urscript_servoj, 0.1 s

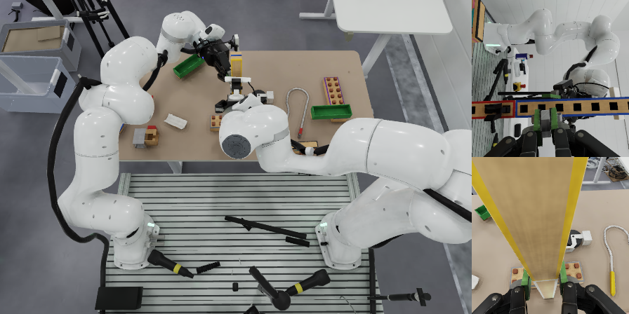R joints 44 -17 17 -136 -62 132 102, 379 2 254, 82 1 -57, 1 -100 0, 32. L joints -8 48 -13 -65 -61 58 27, 465 18 252, -84 -54 -4, -2 -5 100, 10. Camera -192 -1 1043, 41 1 -91, 0 -100 -1
servoj([0.7693, -0.2963, 0.2961, -2.3783, -1.0883, 2.3076, 1.7777]) # right
rq_move(154) # right
servoj([-0.1452, 0.8298, -0.2284, -1.1264, -1.0657, 1.0039, 0.4747]) # left
rq_move(223) # left

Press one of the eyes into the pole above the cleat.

rq_move(255) # right
servoj([-0.1490, 0.8432, -0.2391, -1.1187, -1.0864, 1.0067, 0.4720]) # left
rq_move(254) # left
